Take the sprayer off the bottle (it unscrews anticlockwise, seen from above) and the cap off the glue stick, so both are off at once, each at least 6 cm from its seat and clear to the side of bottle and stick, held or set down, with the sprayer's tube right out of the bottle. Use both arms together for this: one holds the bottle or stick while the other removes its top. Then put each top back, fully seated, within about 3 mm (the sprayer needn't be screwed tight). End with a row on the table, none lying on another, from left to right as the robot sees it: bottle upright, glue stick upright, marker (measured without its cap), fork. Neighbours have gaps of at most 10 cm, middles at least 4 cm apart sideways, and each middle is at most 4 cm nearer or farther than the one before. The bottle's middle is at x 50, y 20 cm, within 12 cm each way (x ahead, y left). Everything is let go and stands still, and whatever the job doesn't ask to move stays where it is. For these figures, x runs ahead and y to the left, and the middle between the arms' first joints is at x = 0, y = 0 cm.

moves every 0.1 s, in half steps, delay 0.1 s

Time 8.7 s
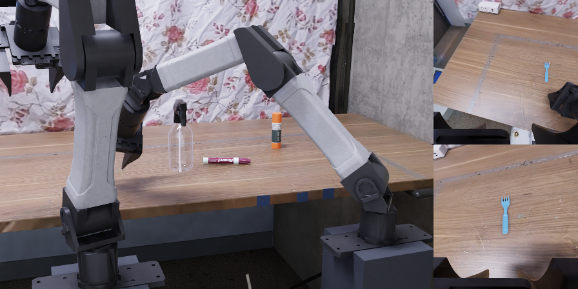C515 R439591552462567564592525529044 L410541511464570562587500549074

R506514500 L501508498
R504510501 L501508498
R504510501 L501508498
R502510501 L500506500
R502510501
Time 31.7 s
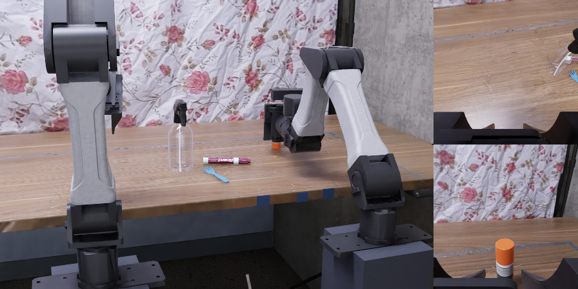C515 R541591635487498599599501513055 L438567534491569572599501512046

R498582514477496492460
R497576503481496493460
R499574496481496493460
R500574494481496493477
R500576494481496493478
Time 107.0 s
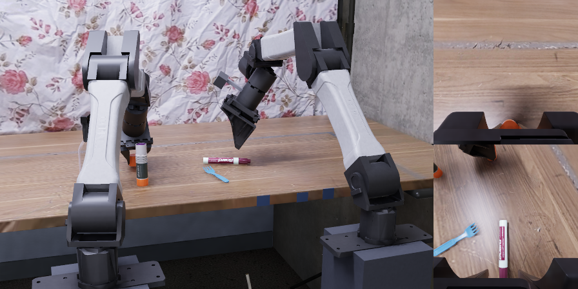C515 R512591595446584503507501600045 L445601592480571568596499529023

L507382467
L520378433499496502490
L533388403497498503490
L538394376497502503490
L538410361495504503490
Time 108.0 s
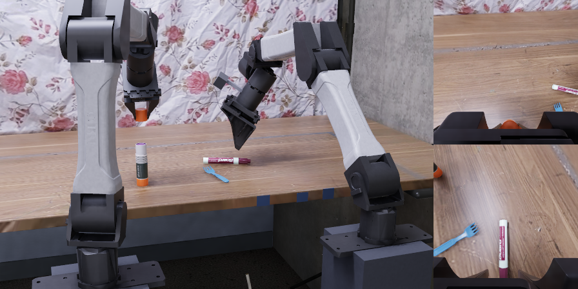C515 R512592595446584503507501600045 L456564558487568572598499519023

L524518397490512499490
L509544451492508500490
L498564491494504500490
L492570514
L490566530
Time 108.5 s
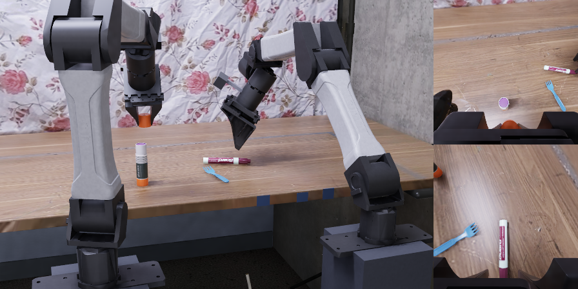C515 R512592595446584503507501600045 L459566545491570571599499514023

L493552527
L491536518
L494518507499498502490
L495506503
L496508501
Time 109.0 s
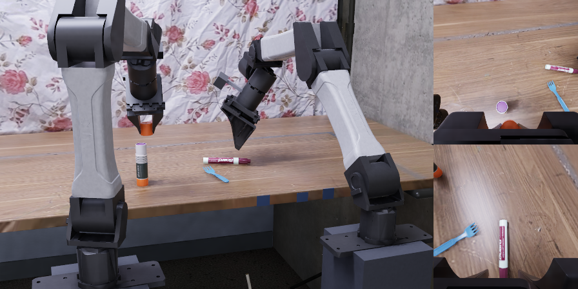C515 R512592595446584503507501600045 L460570548492570571599499513023

L496508501
L494508500
L494508500
L494508500
L493508502
L494508500
L494508500
L494508500
L494508500
L494508500
L494508500
L496508501
L492504523502500501490
L488500544506504500490
L480502557508502500490
L476500566511502499490
L482516549509502498490
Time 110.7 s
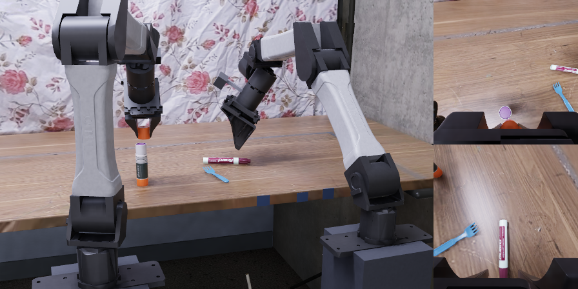C515 R512592595446584503507501600045 L457573551490572569599500514023

L489534532504504499490
L497534520504504499490
L501534513504504499490
L500540506
L501544504
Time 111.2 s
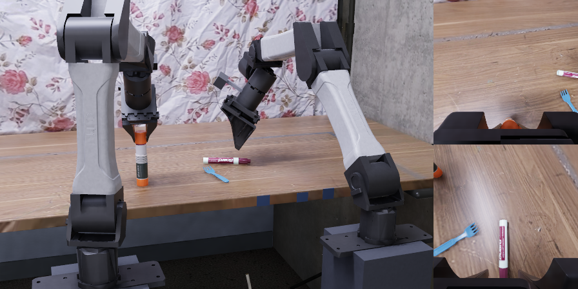C515 R512592595446584503507501600045 L455578556490570570599500514023

L501548502
L502550501
L501582467482504499490
L501614434461504498490
L501638399442506499490
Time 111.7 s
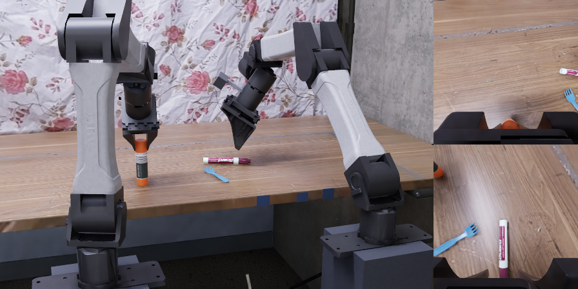C515 R512592595446584503507501600045 L455582556490569571599500514023

L499668365426506498490
L500680347418506498490
L500684332411504499490
L500680334413504499490
L499670336416504498490
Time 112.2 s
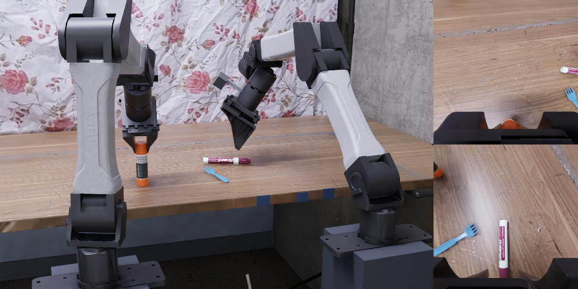C515 R512592595446584503507501600045 L455584556490570571599500514023

L501598390445504497490
L501526444476504498490
L504512470486502498490
L507488498501502498490
L505492495
L506492493
L504492493
L504492493
L504492493
L504492493
L504492493
L504492495
L502492494
L504492495
L503492497
L505492497
L503492497
R488532505501502498500 L503492497
R479566509499502496500 L503492497
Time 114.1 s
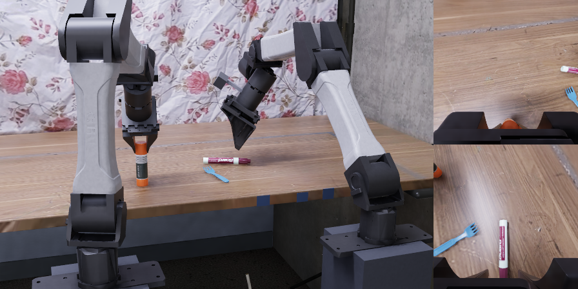C515 R512592595446584503507501600045 L455584556490571570599500514023

R471578507 L505496497500502500527
R471586500497502495500 L506500500500502500527
R479572494497502495500 L505502497500500500525
R484554500 L503502497498500499505
R488544505 L506486471
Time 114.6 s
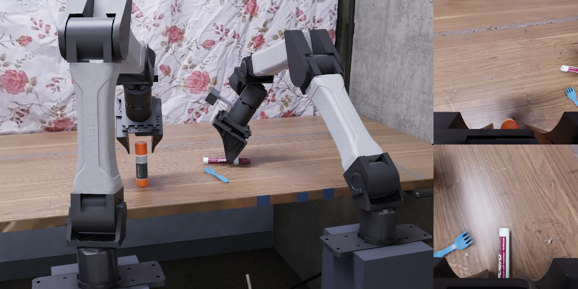C515 R507602595445584501505502600045 L455584556490571570599500514050

R490542506 L511470445495498496500
R487548503 L509448420
R485554502501500496500 L508436403498498499500
R485554500501498496460 L479454378495496503500
R485554500502498494460 L451480360492494508500
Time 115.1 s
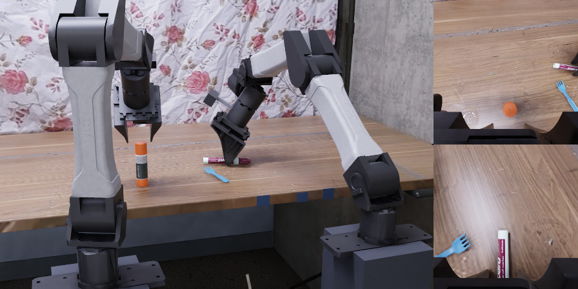C515 R506603596445584503508501600038 L456573547491570571599499514049

R488552492497498495469 L420502354488492505500
R491552487495498495486 L401510361487494501500
R494552486495496495486 L396506387490492497500
R494554484493496494486 L409506409492496498500
R495498480497496495490 L435512433494498498500
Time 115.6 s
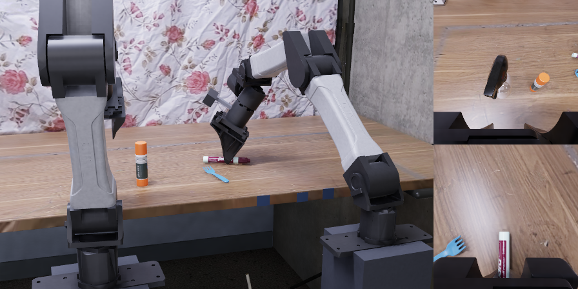C515 R505603597445583505509500600014 L437567523482570570597500525049

R497444481499498496490 L455518446494500498500
R496428482501498496490 L483522464494504498500
R495414486 L500520477494506498500
R503430490 L502516492496502501500
R509450488 L494512498498498501500
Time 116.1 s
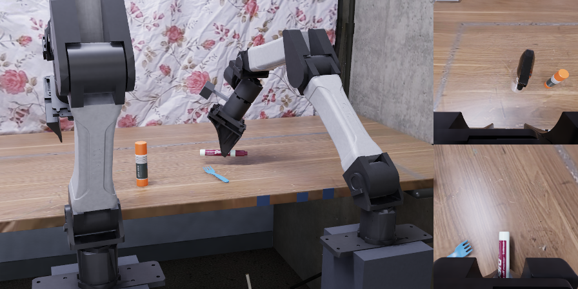C515 R503597596445583504507499600014 L428566517480570569596499528049

R509484488499498498490 L494512500
R506502491 L492512498
R505502495 L494512498
R505500495 L494512498
R505500495 L494512498
R505500495 L494512498
R505500495 L496512499
R505500495 L496512499
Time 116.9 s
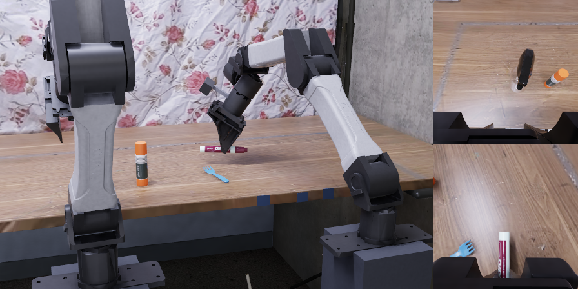C515 R503596595445584503507500600014 L428566517480570568596499528049

R505496497 L496510501
R505496497 L496508501
R503496497 L496508501
R505496497 L496508501
R503496497 L496508501
R505496497 L496508501
R505496497 L496508501
R503496497 L495506503
R503496497 L497502503
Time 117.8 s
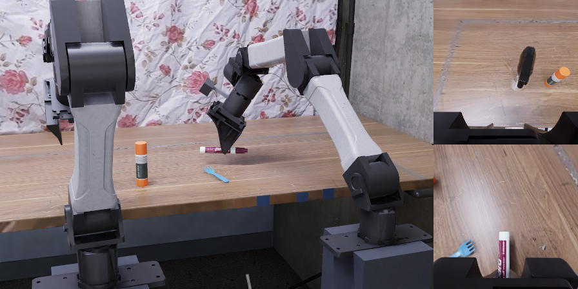C515 R504596595445584503507501600014 L428567516480571568596499529049

R504496499 L496498505
R502496499 L496498505
R504496499 L496498505
R502496499 L496498505
R504496499 L496498505
R502496499 L496498505
R502496499 L496498505
R502496499 L497498503
R504496499
R502496499
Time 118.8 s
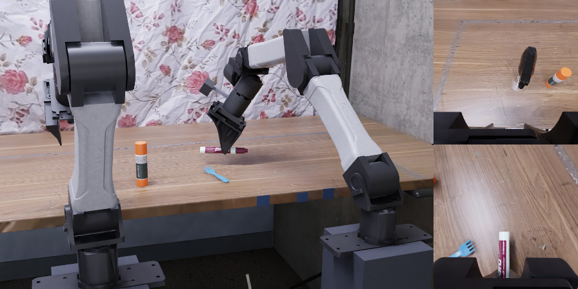C515 R504596595445584503507501600014 L428567516480571568596500529049

R502496499
R495482496501518498490
R485468494501538496490
R466456478500566494490
R449436467502586494490
R433422455507604498490
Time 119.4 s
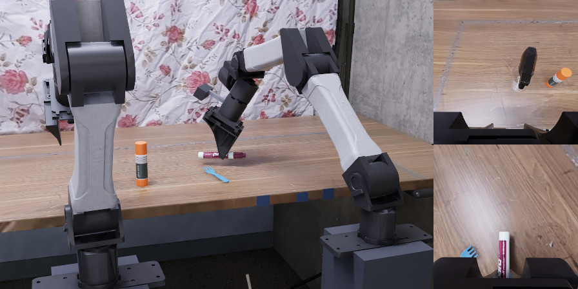C515 R501598591450587507523505597014 L428567517480571568596500529049

R428420453512616501490
R434440447515622506490
R439462442516624511490
R452478441517616515490
R457482445519608515490
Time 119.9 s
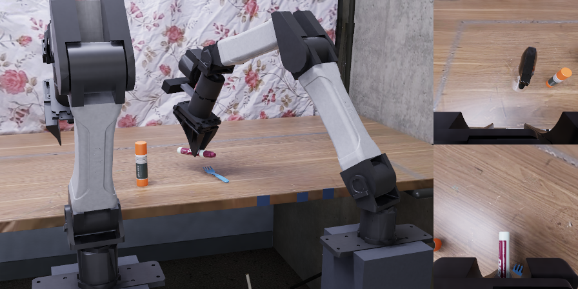C515 R485592574467588533572501569014 L428567517480571568596500529049

R465480459522588518490
R468478473523572521490
R487514488517550513490
R496552501511532505490
R506556510508520502490
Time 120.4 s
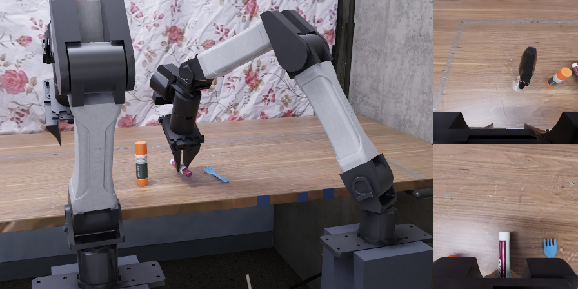C515 R478598562481585549593500537014 L428567517480571568596500529049

R507556512506514500490
R509552511505510497490
R510544509505508497490
R512540508503508497490
R512540508503508497490
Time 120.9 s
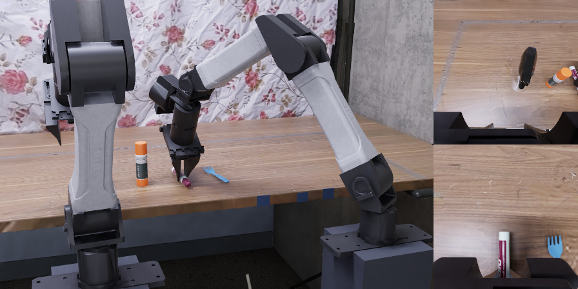C515 R478603562483584551594499533014 L428567517480571568596500529049

R513540506501508496532
R513540506501508496532
R513542506501508496529
R499544502497504503509
R498506483496504505500
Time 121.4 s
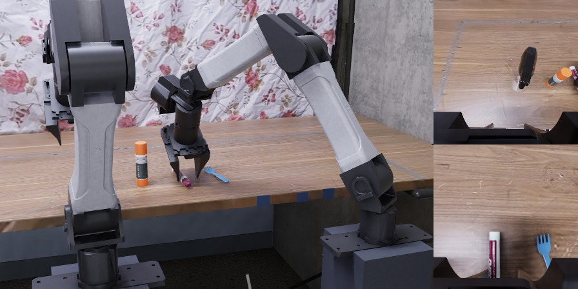C515 R481603563488584553595494531044 L428567517480571568596500529049

R508470465498504506500
R521444454498502508500
R532418442496498505500
R562398471501492511500
R590394504506488516500
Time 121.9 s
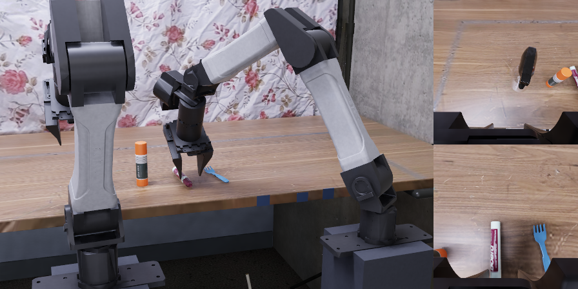C515 R483597558486584553595496531044 L428567517480571568596500529049

R630410517507486512500
R651424533511490507500
R653432531513490506500
R647434523515486506500
R645434523519486507500
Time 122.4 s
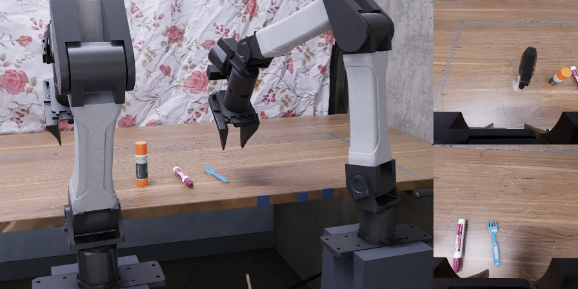C515 R511582562481581556595499532044 L428567517480571568596500529049

R645436525521488508500
R631442521521490506500
R614450516522490504500
R582462510516492502500
R561472504514494502500
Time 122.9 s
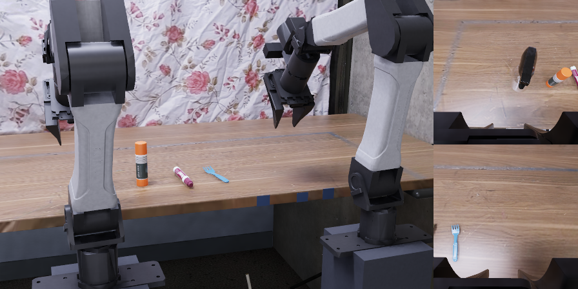C515 R541571568480574565595500530044 L428567517480571568596500529049

R529484500508492502500
R512492495506492502500
R501492496503496503500
R501492498501502502500
R501492498
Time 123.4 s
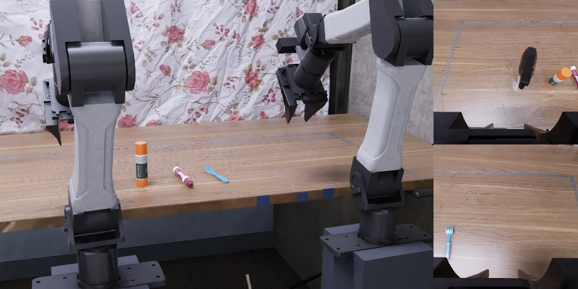C515 R546569569478572566595499532044 L428567517480571568596500529049

R501492498
R502492499
R504492499
R504492499
R504492499
R502492499
R501492498
R501492498
R502492499
R502492499
R501492498
R501492498
R501492498
R502492499
R502492499
R502492499
R501492498
R501492498
R501494498
